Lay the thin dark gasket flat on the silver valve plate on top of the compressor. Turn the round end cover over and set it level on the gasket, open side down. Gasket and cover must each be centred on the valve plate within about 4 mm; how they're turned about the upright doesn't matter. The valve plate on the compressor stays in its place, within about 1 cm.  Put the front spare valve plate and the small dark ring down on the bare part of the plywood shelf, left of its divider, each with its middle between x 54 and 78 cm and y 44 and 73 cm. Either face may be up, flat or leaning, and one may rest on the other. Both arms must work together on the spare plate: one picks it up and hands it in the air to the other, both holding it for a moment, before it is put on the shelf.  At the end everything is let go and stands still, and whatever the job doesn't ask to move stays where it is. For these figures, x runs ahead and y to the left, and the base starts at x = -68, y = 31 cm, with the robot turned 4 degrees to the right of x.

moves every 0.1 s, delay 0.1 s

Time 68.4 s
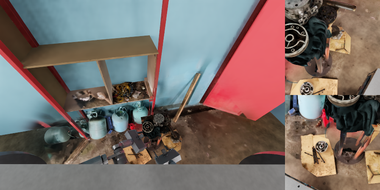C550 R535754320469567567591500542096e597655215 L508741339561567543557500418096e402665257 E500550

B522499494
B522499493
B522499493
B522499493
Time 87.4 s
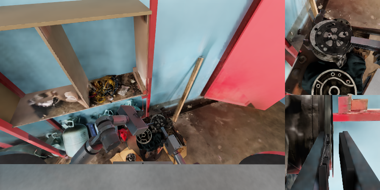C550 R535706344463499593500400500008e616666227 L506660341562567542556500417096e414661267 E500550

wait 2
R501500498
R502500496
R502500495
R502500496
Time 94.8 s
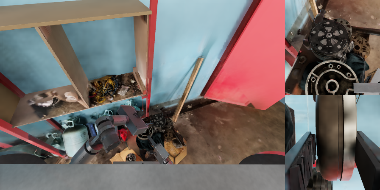C550 R508706327444501583499400500031e612666228 L506660341562567542556500417096e414661267 E500550

R525464521500504501490
R526464521500505500490
R526463521500505500490
R515479512489503520490
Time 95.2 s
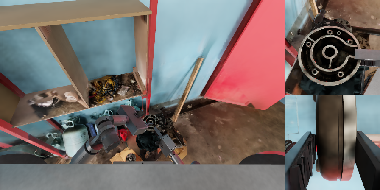C550 R520688337450501587500400500031e618664222 L506660341562567542556500417096e414661267 E500550

R504495502478501539490
R499501499475499543490
R499500500475499544490
R499500500475500543490
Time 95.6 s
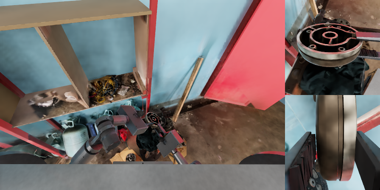C550 R523685339451500587545415526031e622665224 L506660341562567542556500417096e414661267 E500550

R499500500475500543490
R499500500475500544490
R499500500476500543490
R500500499476500543490
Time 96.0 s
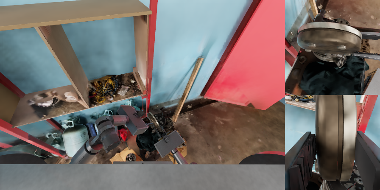C550 R522685339452500588587486548031e627667231 L506660341562567542556500417096e414661267 E500550

R500500499475499543490
R499500500475499543490
R499500500475500544490
R499500500475500543490
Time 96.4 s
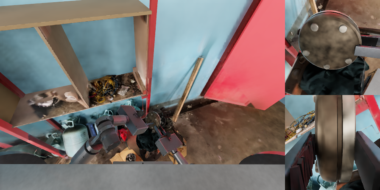C550 R523685339451500587570560538030e631669238 L506660341562567542556500417096e414661267 E500550

R499500500476500543490
R499499500476500543490
R499500500475499543490
R500500500486500524490
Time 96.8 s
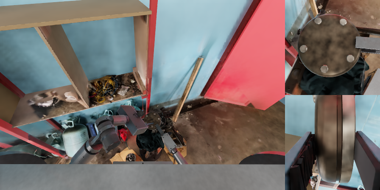C550 R522685339452500587512599507030e634670244 L506660341562567542556500417096e414661268 E500550

R500499500498500504490
hold
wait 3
R506507507498500499490e503499497
R524523524494500497490e509497491
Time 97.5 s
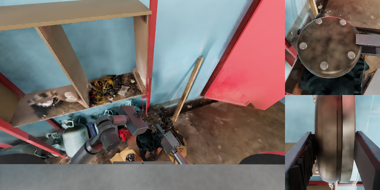C550 R523686340451501587500600499030e635670245 L506660341562567542556500417096e414661268 E500550

R541536535491500495490e514495487
R539531528492501495490e512496489
R520514512496501498490e506498495
R504502502
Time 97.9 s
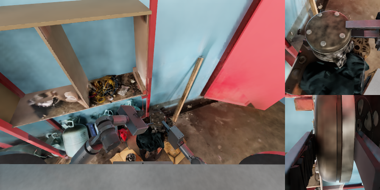C550 R535697350451512587506599489030e639668241 L506660341562567542556500417096e414661267 E500550

hold
hold
hold
R500501500e497500496
R500504500e492499490
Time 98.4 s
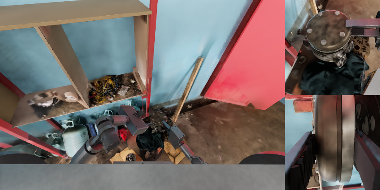C550 R536697350452513586506599488030e639668241 L506660341562567542556500417096e414661267 E500550

R500506499e491499489
R501504500e495500493
hold
hold
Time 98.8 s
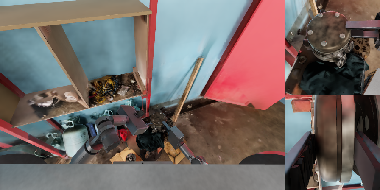C550 R536698350452513587506599488030e636668238 L506660341562567542556500417096e414661267 E500550

hold
hold
R500500500e497500496
R501500500e494499491
Re494499491
